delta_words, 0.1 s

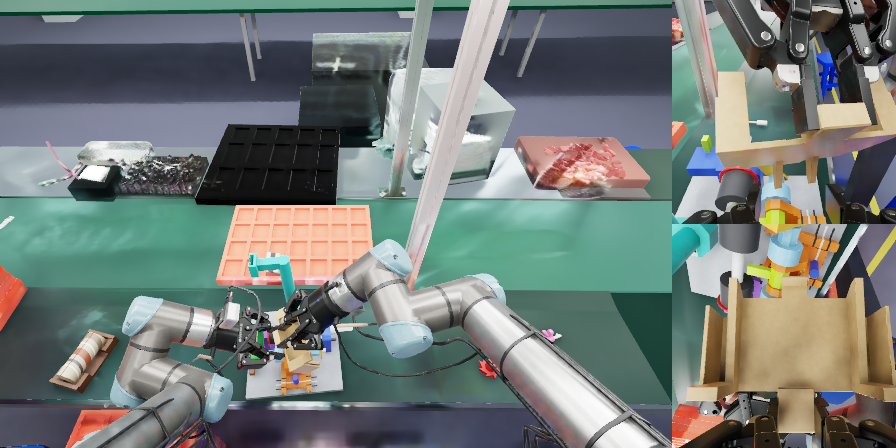R -116 724 344, -72 68 -17, 32 10 -94, 31. L -132 801 364, 81 59 8, 9 0 -100, 56. Camera 974, 0 73 68, 100 0 0

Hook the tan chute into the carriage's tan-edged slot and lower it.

R right 3 down 9 near 14 tipaway 4 ccw 10 tipright 5 close 31 L left 13 up 8 tipaway 0 close 1
